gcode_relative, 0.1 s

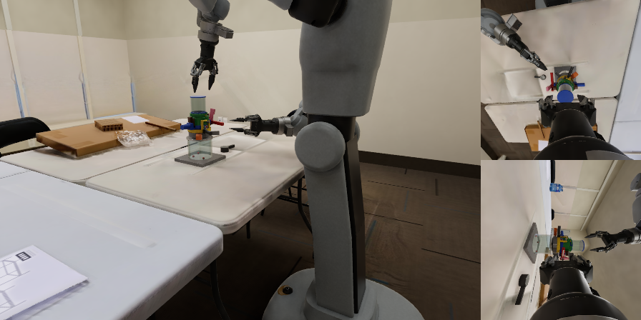R 421 -93 142, 74 67 7, -11 1 99, 31. L 494 3 285, 26 -8 -96, 10 99 -6, 80. Camera -246 975 371, 49 -82 -29, -86 -51 0

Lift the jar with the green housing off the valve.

T1 G91 G1 X0.0 Y0.0 Z0.0 A0.0 B0.0 C0.0 S32.2
T2 G91 G1 X0.7 Y-0.7 Z-1.8 A0.7 B0.3 C0.4 S81.2
